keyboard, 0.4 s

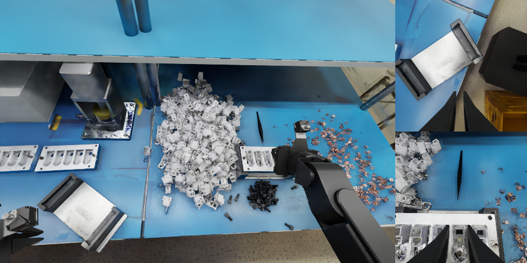R 277 475 220, -3 76 65, 100 1 2, 23. L -273 420 1, 31 94 14, 41 0 -91, 9. Camera 553, 7 86 51, 100 -8 0

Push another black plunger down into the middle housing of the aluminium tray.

R> r5 x1
